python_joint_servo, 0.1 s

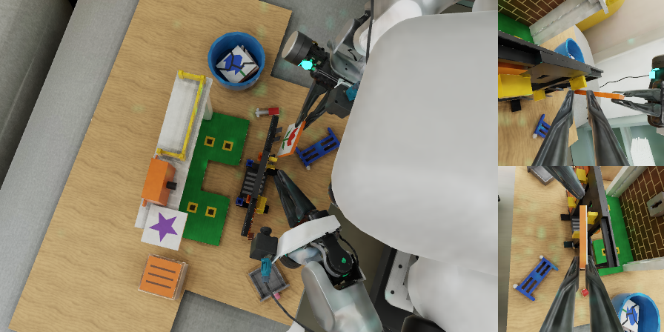R joints -25 -67 45 -37 28 26 22, 199 -97 168, 26 72 -64, 95 -6 32, 6. L joints 0 23 -45 -25 -70 14 2, 201 -4 151, 71 -68 -21, -19 -46 87, 13. Camera 202 130 955, 6 -17 -98, -94 -34 0
right.servo_j([-0.436, -1.173, 0.792, -0.638, 0.484, 0.462, 0.386])
right.gripper.move(0.006)
left.servo_j([-0.003, 0.395, -0.780, -0.436, -1.222, 0.246, 0.030])
left.gripper.move(0.013)

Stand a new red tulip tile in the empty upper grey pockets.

right.servo_j([-0.451, -1.164, 0.804, -0.630, 0.473, 0.465, 0.395])
right.gripper.move(0.000)
left.servo_j([-0.015, 0.400, -0.785, -0.436, -1.216, 0.257, 0.047])
